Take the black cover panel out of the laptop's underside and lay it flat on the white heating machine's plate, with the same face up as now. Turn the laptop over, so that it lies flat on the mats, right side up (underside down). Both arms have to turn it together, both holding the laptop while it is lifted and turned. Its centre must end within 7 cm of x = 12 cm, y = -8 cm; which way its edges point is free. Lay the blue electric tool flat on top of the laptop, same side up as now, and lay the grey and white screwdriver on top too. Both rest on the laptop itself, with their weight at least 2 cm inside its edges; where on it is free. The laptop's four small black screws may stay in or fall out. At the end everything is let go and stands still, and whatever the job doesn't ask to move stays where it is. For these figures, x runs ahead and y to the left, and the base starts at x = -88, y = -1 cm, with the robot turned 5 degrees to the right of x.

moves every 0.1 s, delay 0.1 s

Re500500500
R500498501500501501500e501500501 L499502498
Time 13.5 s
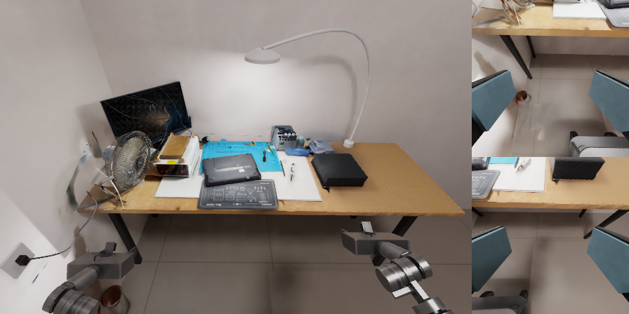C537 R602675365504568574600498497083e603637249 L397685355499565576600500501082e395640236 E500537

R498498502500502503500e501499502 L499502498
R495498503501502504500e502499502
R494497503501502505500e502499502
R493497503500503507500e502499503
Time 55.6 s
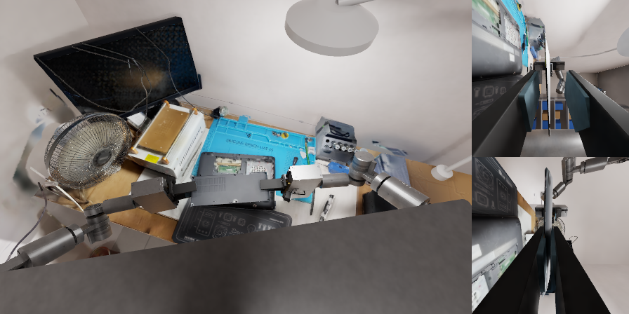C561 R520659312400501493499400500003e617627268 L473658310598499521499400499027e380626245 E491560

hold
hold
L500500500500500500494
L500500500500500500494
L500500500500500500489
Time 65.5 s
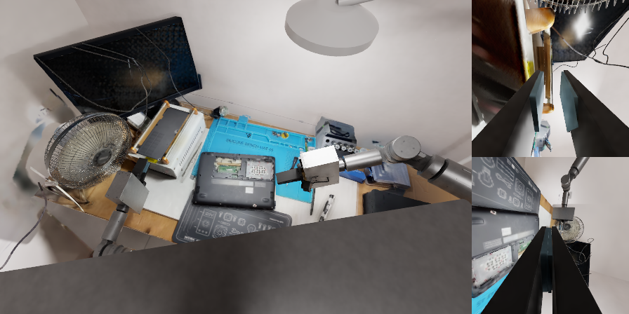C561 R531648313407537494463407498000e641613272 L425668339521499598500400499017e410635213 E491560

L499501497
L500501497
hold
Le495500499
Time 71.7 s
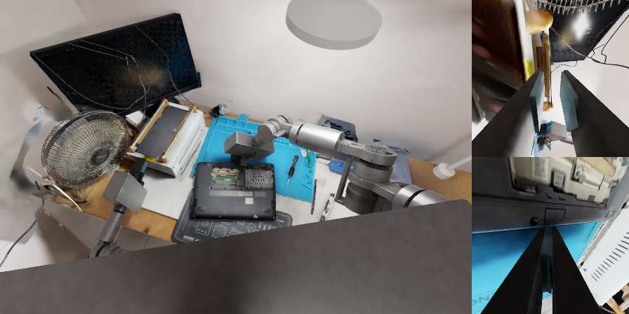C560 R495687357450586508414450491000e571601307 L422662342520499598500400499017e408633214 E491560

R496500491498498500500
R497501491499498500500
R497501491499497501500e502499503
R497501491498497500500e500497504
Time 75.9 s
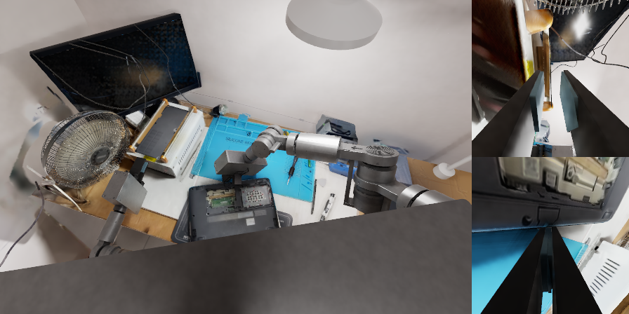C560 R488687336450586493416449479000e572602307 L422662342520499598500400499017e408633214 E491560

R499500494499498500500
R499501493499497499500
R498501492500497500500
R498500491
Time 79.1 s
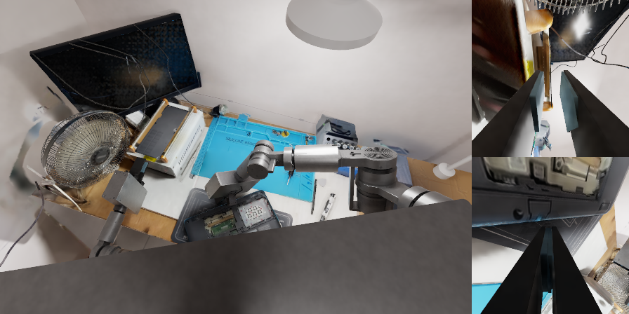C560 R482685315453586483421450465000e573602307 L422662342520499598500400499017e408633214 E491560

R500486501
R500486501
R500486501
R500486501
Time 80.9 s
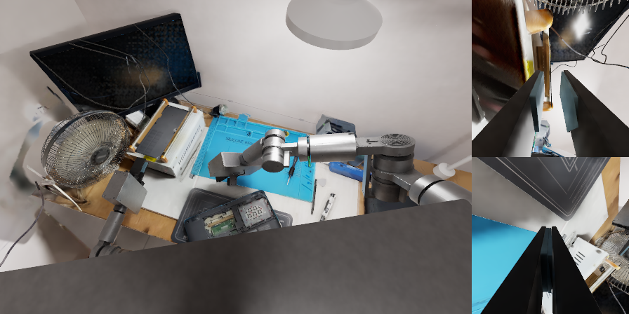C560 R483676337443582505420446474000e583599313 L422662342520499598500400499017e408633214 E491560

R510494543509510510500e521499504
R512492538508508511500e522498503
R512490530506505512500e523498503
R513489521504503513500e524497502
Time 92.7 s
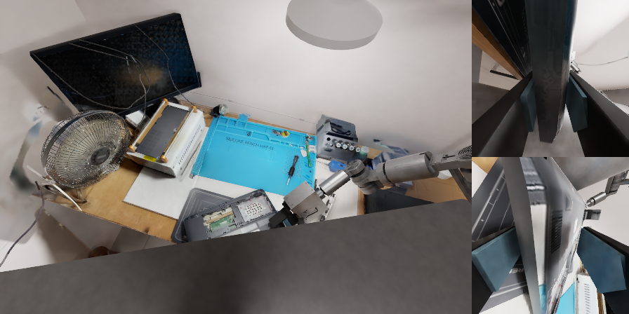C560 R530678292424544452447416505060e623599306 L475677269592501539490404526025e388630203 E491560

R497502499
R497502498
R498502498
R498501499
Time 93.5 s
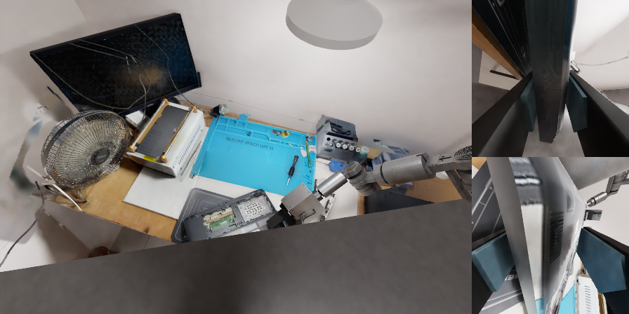C560 R528679291424544452447415505060e622600306 L475677269592501539490404526025e388630203 E491560

R500501500500500500493
R500501500500500500493
R500500500500500500486
R500500500500500500486
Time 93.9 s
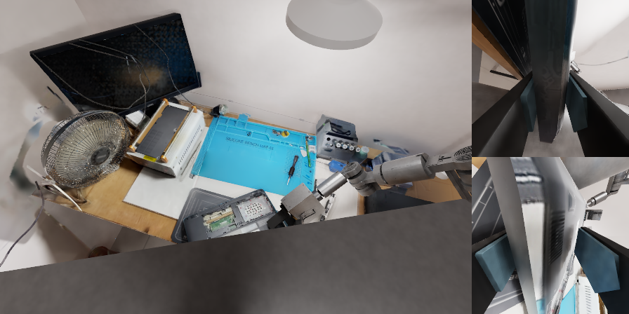C560 R528679291424544452447415505048e622600306 L475677269592501539490404526025e388630203 E491560

R500501500500500500486
R500501499500500500486
R500500500500500500493
R500500500500500500493
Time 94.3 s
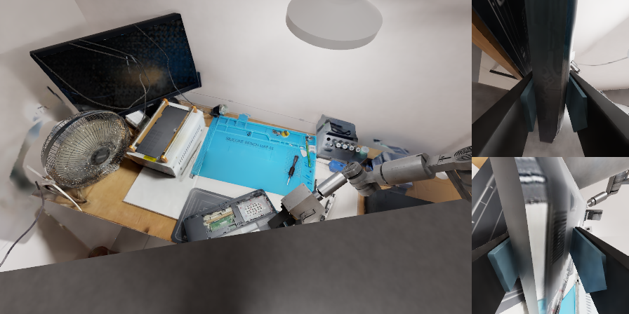C560 R528679291424544452447415505044e622600306 L475677269592501539490404527025e388630203 E491560

R500501500500500500493
hold
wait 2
R500496500501501503490 L499497500502500500490
R500492501501502505490 L499493500503500501490
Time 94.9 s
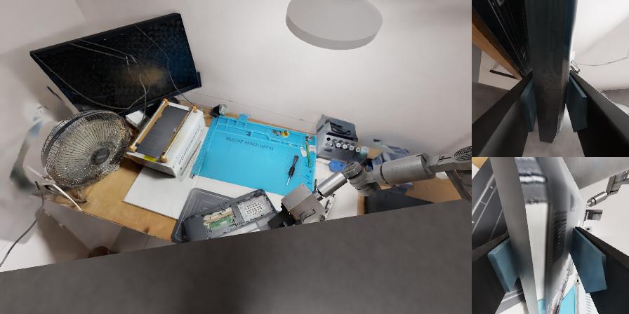C560 R528679291424544453448415505044e623601305 L475677269592501539490404527025e387629202 E491560

R501490501501502506490 L500491501504500502490
R501490500501502507490 L500491501504500502490
R501491501502502507490 L499491501504501501490
R501491500502502507486 L499491501505501501490
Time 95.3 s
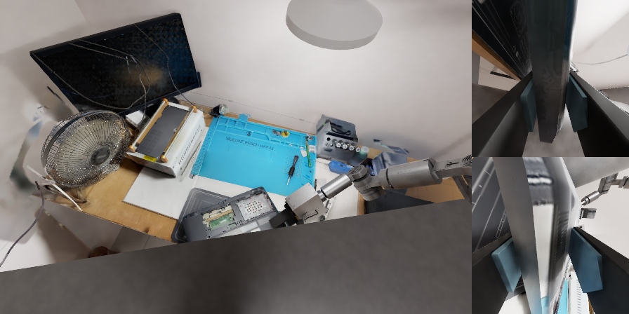C560 R528675291418537456456410506040e626602302 L475673269592501539492403523025e386628201 E491560

R501490500502503507486 L499492502505501502490
R501491500501503507486 L499491503504502502490
R502491500501503507486 L499491503504502502490
R502491499502503507486 L499491503505502501490
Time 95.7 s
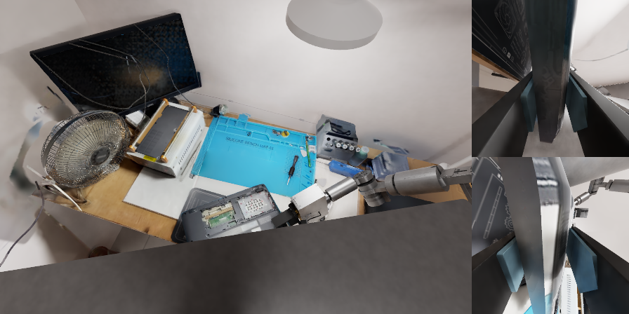C560 R529671291413529460466406506036e630603298 L474669270593501537494402518025e383628201 E491560

R501490500502503507490 L499491504505502501490
R501491500502503507486 L499492505504503502490
R501491499502503507486 L498492505504503502490
R501491499502503507493 L498491505505503501490
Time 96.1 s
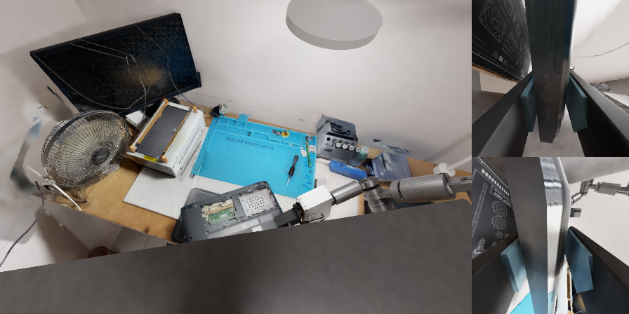C560 R529667291409521465475403506033e633605294 L474666272594501533496401514025e380627203 E491560

R501490499502504507493 L498491505505503501490
R502490499502504507493 L498491506505503502490
R502490499502504507490 L498491506505504502490
R501491499502504507490 L498492507505504501490
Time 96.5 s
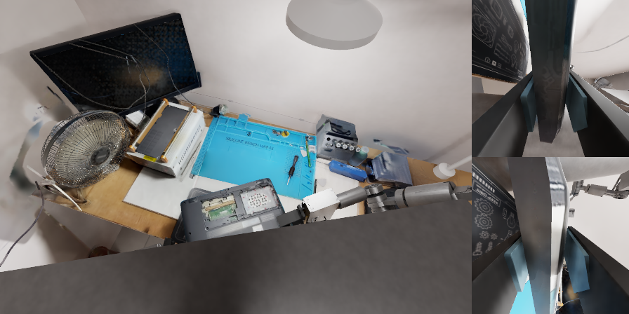C560 R530662290405512471486401505029e635607289 L473662274596501528498400508025e377627207 E491560

R501492499502505507486 L498493507505504501490
R501493499503505506486 L498494507504504501490
R501497499502503504486 L498497506503503501490
R501499499501502503490 L499500505503502501490
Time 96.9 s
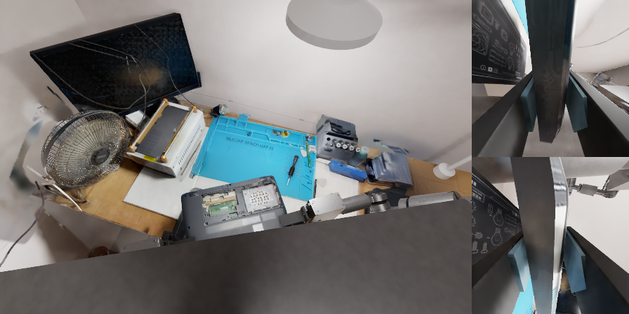C560 R530660290403505477494400503027e636609285 L473659276597501523500400504025e374627212 E491560

R500500499501502503490 L499501503503502501490
R500500499502502503490 L499500503503502501490
R500500500502502502490 L499500503
R500500500501501502490 L499500503502501500490
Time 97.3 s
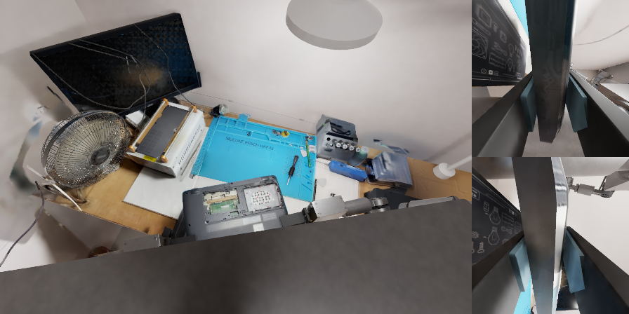C560 R530660289402502479498400501026e636610283 L473659277598501521500400502025e374627215 E491560

hold
hold
hold
hold
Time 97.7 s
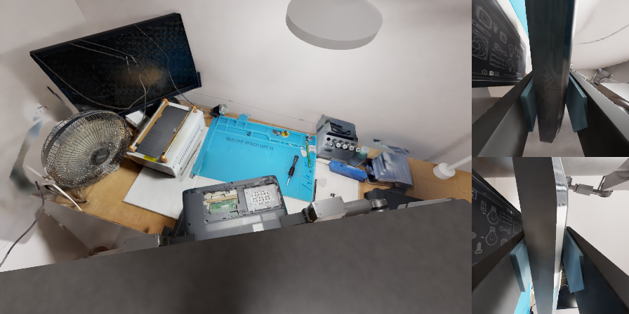C560 R530659290402501480499400501026e636610282 L472659278598501520500400501025e374627216 E491560

R500499503509501502490 L500500504509501502490
R500499506516501503490 L500499507517501503490
R500499507518501503490 L499499509519501503490
R499498507518501504490 L499499509518501504490
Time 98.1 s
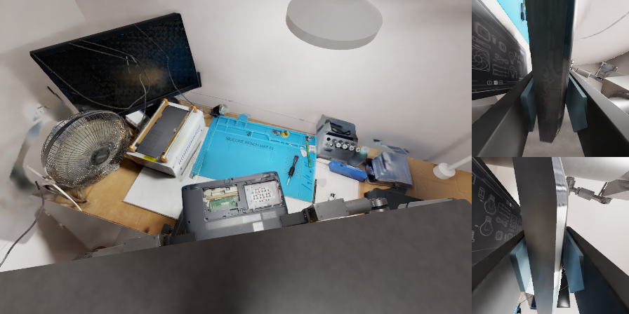C560 R530659291402501481503402482026e636611281 L472659280598500519504402482025e375628218 E491560

R499498506518501504490 L499499509518501504490
R500499506518501503490 L499499509519501503490
R500499507518501503490 L499499509519501503490
R499498507518501503490 L499499508518501503490
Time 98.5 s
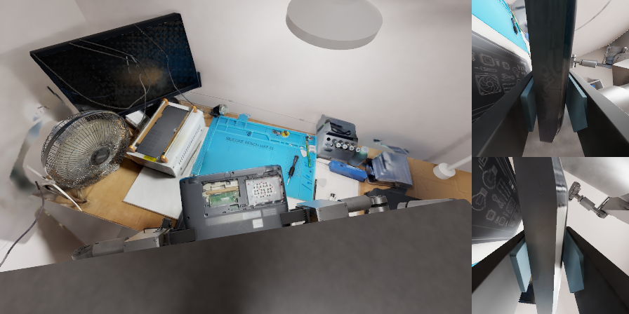C560 R530658294402501482508411455026e636611280 L472658284598500517508411455025e377628220 E491560

R499498506518501503490 L499499508518501503490
R499499506518501503490 L499499509519501503490
R499499507518501503490 L499499509519501503490
R500499507518501503490 L499499509518501503490
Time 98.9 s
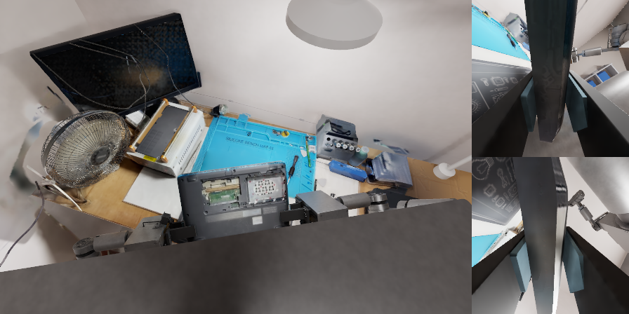C560 R530657296401501484511427432025e635612279 L471658287599500516511428432025e378629223 E491560

R500499507518501503490 L499499509518500503490
R499499506518501503490 L499499509518500503490
R499498506518501503490 L499499509518501502490
R500498507518501503490 L499499510518501502490
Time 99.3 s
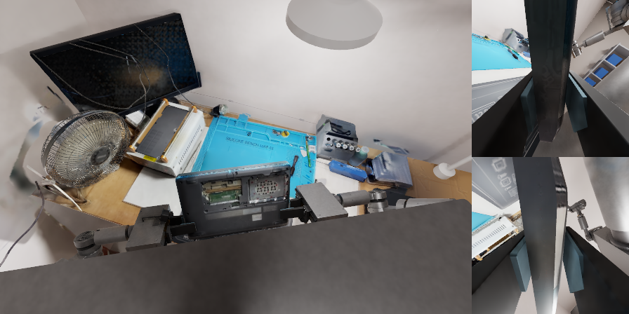C560 R529657299401501485513450414025e635613279 L471657291599500515513450414025e380629226 E491560

R500499507518501503490 L499499510518501503490
R499499506518501503490 L499499509518501503490
R499499506518501502490 L499499509518501502490
R499498506518501502490 L499499509518501502490
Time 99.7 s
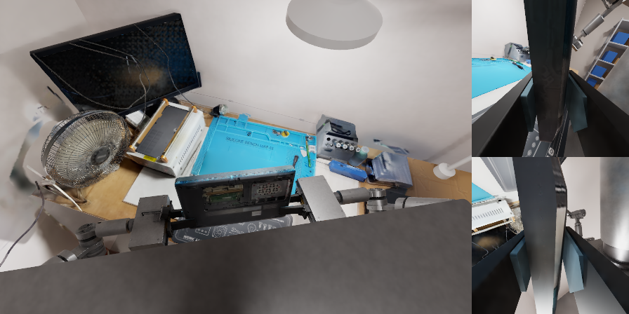C560 R529657302401501487513476404025e634614278 L471657294599500513513476404025e382629230 E491560

R499498506518501503490 L499499509518501502490
R499499507518501503490 L499498509518501502490
R499499507517501502490 L499498509518500502490
R500498506517501502490 L499499509518500502490
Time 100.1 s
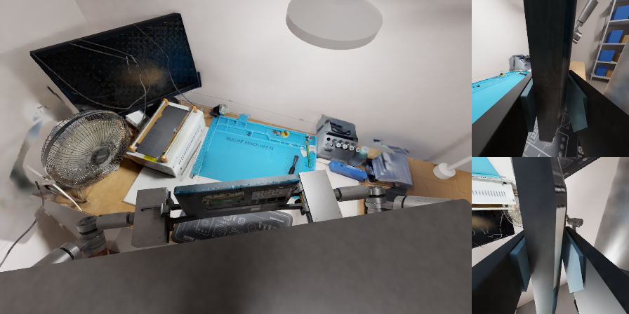C560 R529656305401501488512505401025e633614277 L470656298599501512512505401025e384629234 E491560

R500498506518501502490 L499499509518501502490
R499498506518501502490 L499499509518501502490
R499498506517501502490 L499498509517501502490
R499499506515501502490 L499498508515501502490
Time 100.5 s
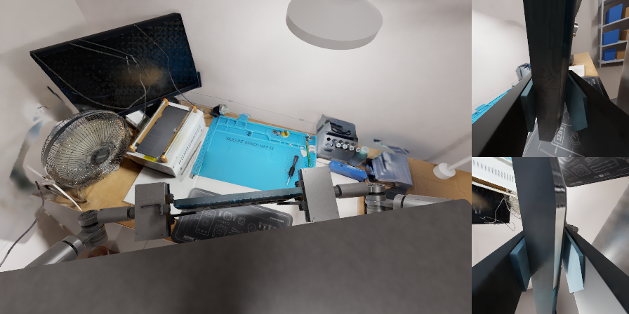C560 R529655307401501490510533406025e633615277 L470655302599500511510533406025e385629238 E491560

R499499504510501502490 L499499506510501501490
R500499503509500501490 L499500505509500501490
R500499504511500501490 L500499506511500501490
R500499504511501501490 L500499506511501501490
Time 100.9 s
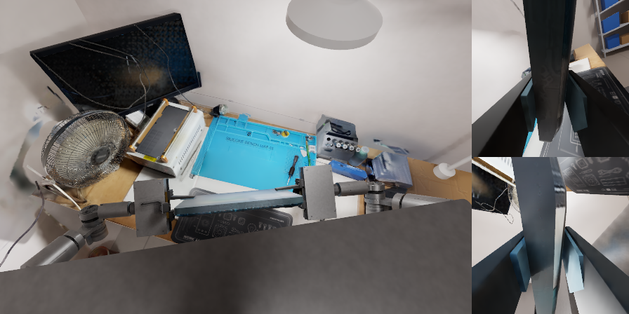C560 R529655309400501491508550414025e632616276 L470655304600501510508550414025e386629240 E491560

R499499503509501501490 L499499505510501501490
R499499503508500501490 L499499505509500500490
R499500503508500501490 L500500505508500500490
R500500502507500501490 L500500504507501501490
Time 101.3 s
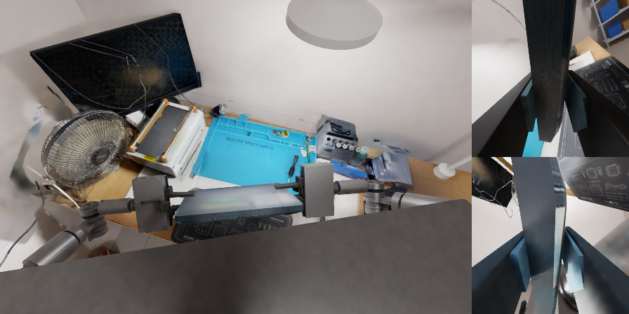C560 R528655311400501492507563422025e631616276 L469655306600500509507563422025e387628243 E491560

R500500501504500501490 L499499502504501501490
R500499501504500500490 L499500502504500500490
R499499502505500500490 L500500503505500500490
R500500502505501501490 L500499503505500500490
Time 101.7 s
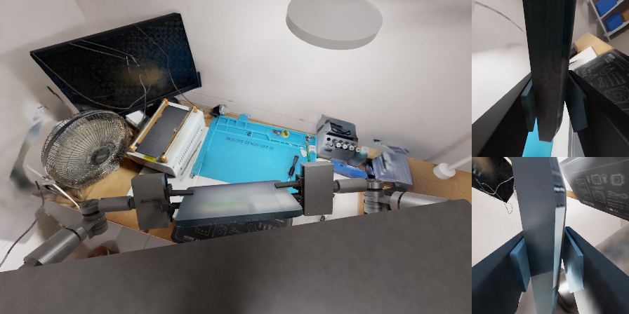C560 R528654312400501492506569428025e631616276 L469654307600500509506569428025e387628244 E491560

R500500502505501501490 L500499503505500500490
R499500502505500500490 L500500503505501501490
R500499502505500500490 L500500503505501501490
R500499502507500501490 L499499503507500500490
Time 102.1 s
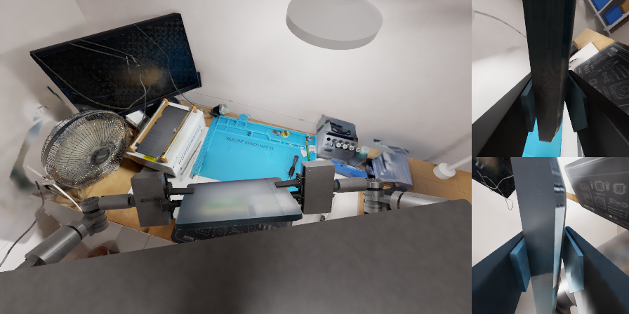C560 R528654313400501493505576435025e631617276 L469654308600500508505576435025e388627246 E491560

R500500501508500501490 L499500503509500500490
R499500501509500501490 L500500503509500501490
R499500501507500501490 L500499503507500501490
R500500501511500501490 L500499502511500501490
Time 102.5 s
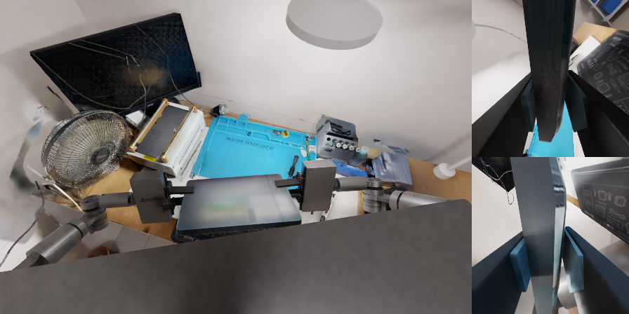C560 R528654313400500493504584446025e630617276 L469654309600500508504584446025e388627247 E491560

R500500500516500501490 L500500501516500501490
R500501500517500501490 L500500500517500501490
R500501499517500501490 L500500500517500501490
R500501499517500501490 L500501500517500501490
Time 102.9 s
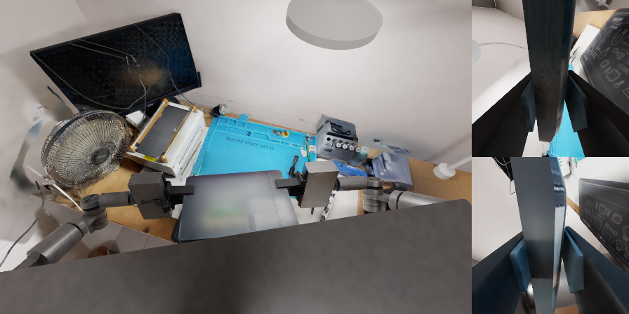C560 R528653314400500493502596471025e629618275 L469653309600500508502596472025e389627247 E491560

R500500499517500501490 L500501500517500501490
R500500500517500502490 L499500501517500501490
R500501500517500502490 L500500501517500502490
R500501500509500500490 L500500500509500501490
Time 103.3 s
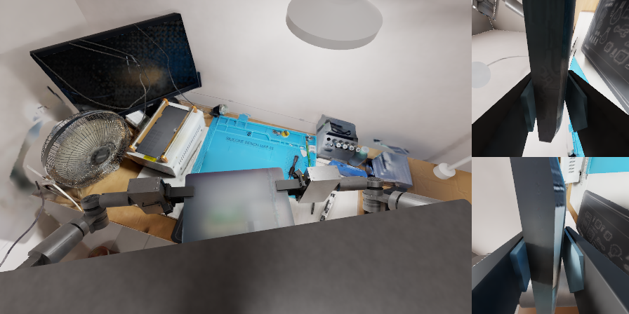C560 R528654313400500493500600499025e629619274 L469653309600500507500600500025e390627247 E491560

hold
hold
hold
hold
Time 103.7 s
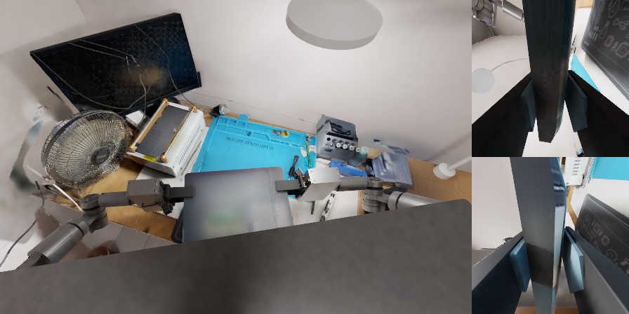C560 R528653313400500493500600501025e629619273 L469653309600500507500600501025e390627247 E491560

R499501500499500500514 L500501501499500501514
R499502501499500499500 L500502502
R500503503500500497494 L500502503500500503496
R500503504499500496493 L500503504498500505493
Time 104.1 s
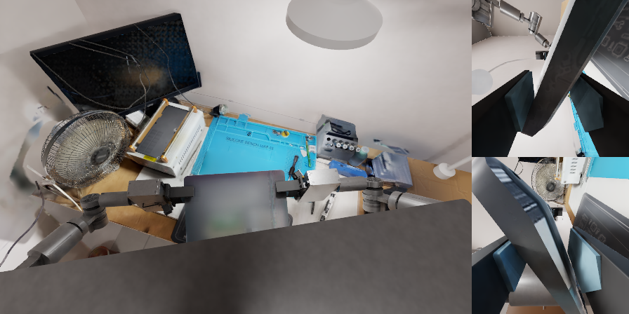C560 R528655313400503492503600500036e629618274 L469654310600503508497600501036e389627247 E491560

R500503506500499495493 L500503505499500505493
R499504508501499494495 L500504506500499506494
R499504509501500493500 L500504507499499507495
R499505508500500493500 L500505507499500506500
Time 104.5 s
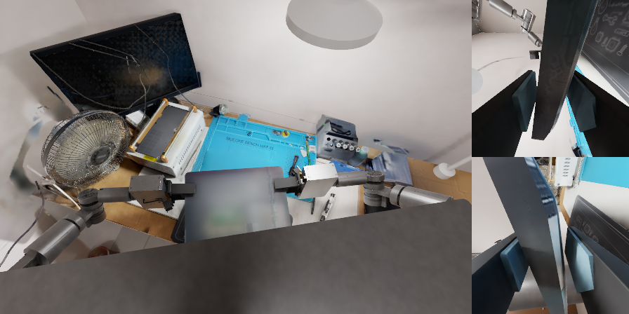C560 R528657316401512492512599501033e630616277 L469656313599512509488599499033e387626248 E491560

R499506508500499494508 L500506507500500506507
R499507508501499494500 L500507508500499507500
R499508508501500494514 L500508508499500507509
R499509508500500494500 L500508507499500506500
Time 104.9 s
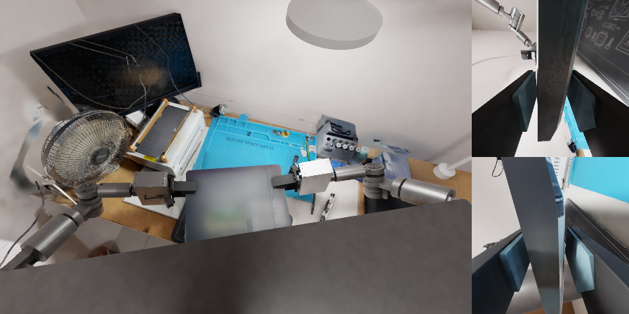C560 R527660319403522491522598502042e631614281 L469659316597522509478598499033e386625250 E491560

R499509509500499494493 L500508508499499506514
R499509509501499493493 L500509507498499506500
R499508509502500494495 L500510508500500507493
R499508508500500494495 L500509508500500507493
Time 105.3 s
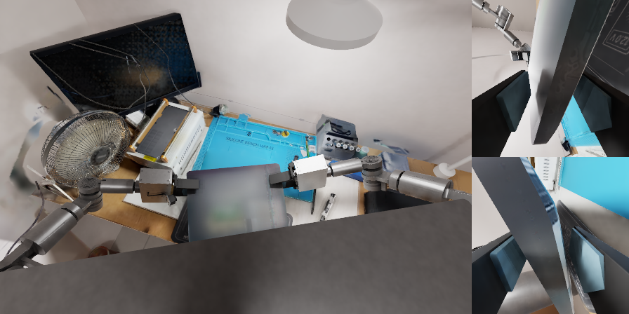C560 R527663323405530490530595504042e630612285 L469664318595531509469595497043e385624253 E491560

R499509508500499493500 L501508508499499506493
R499509508501499494507 L501509508500499506495
R499510508501500494509 L500509508500500507500
R499510509501500494500 L500508508500500507500
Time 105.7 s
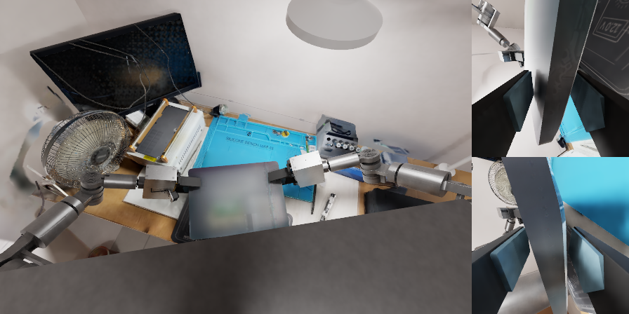C560 R528669326409541491540591504043e629611289 L469667322591540510460591497041e385622256 E491560

R498509509502499494514 L501508508501499506509
R498509509503499494500 L501509507501499506500
R498508508503500494494 L501509507500499507514
R498508508502500494493 L500509508500499507500
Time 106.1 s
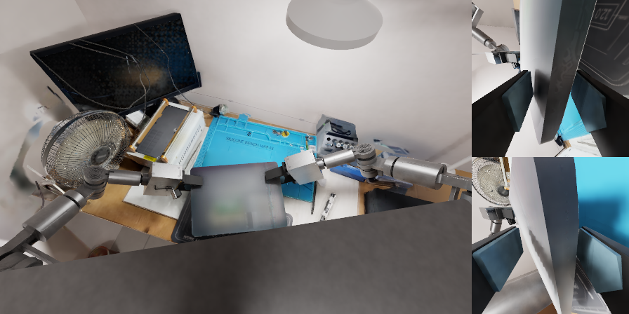C560 R527673330413549492549587508052e627609293 L469671325586549511451587497050e385621259 E491560

R498508508503499494500 L501508508501499506494
R498508508502500494500 L501507508502499506493
R498505504501500497495 L501504505501500504493
R498504504502500497508 L501504504501500503500
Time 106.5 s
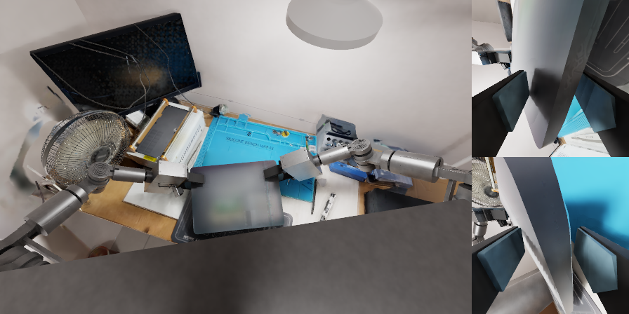C560 R527676333418556493555583511053e626607296 L468675328582556513444583498051e385620262 E491560

R498506505503500496500 L501505505502499504500
R498505505502500497500 L501505505501499504507
R498503503 L501502503
R498502503501500498514 L501502503501500502514
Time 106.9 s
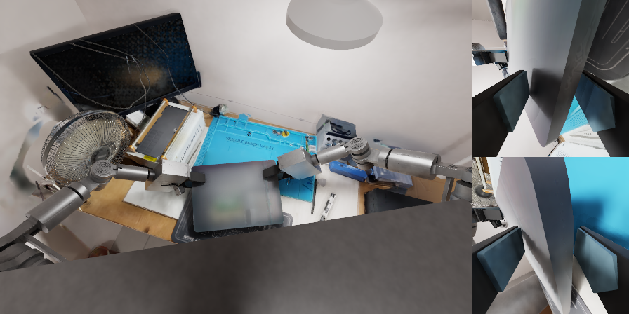C560 R527678335420560495559579513053e625606298 L468677330579560514440580499051e386619264 E491560

R498503503502500497500 L501504504501500503500
R498503504502499498493 L501503504501500503493
R499504504502499498493 L501502504501499503493
R499502502502500498493 L501501503501499502493
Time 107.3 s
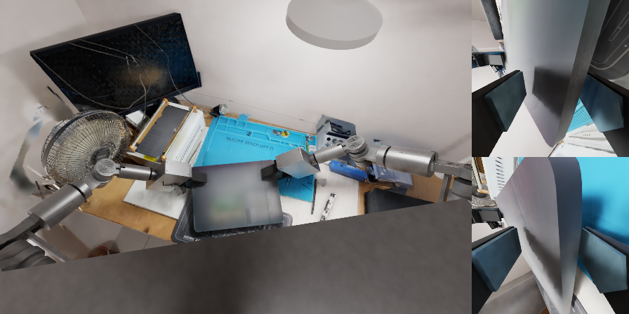C560 R527679336423563496562577515059e624606299 L469679330576563515436577499057e386618265 E491560

R498501501 L501501502501500502495
R499503502501500499500 L501502503
R498503503502499498500 L502502503501500501500
R498502502 L501502503501500502500
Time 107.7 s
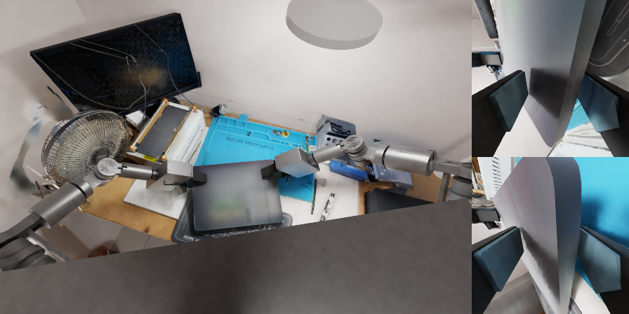C560 R526681337424565497564575516056e623605300 L469680331574565515434575500054e386618266 E491560

R498501502501500499500 L501501503
R499501502 L501500502501499501500
R499502501 L501501502
R498502501501500499500 L501501502502500501500
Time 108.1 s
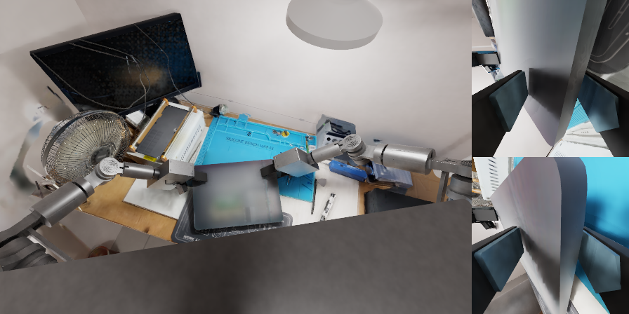C560 R526681338425566498565574516055e622605301 L469681332573567517432574500054e387617266 E491560

R498502501 L501502502
R499502502502499499500 L502501502
R499501501 L502500502
R498501500501500500504 L501500502501500500500
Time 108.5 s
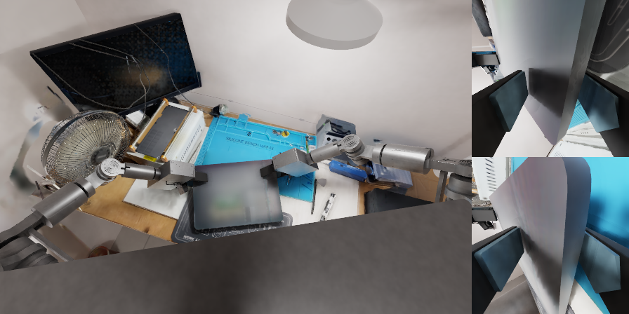C560 R526682338426567498566573518055e622605301 L469682332572567517432573501054e387618266 E491560

R498502500 L501501501
R499502500 L501501501
R499502500501499501500 L501501501502500500500
R499502500 L502501501
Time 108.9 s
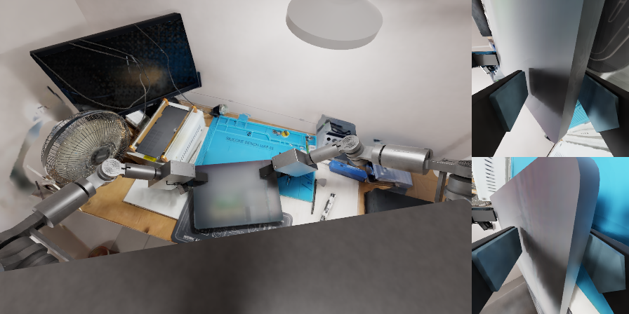C560 R526683339426567499566573518059e621606301 L469682333572567518432573502054e387618266 E491560

R498501500 L502501500501500500504
hold
hold
hold
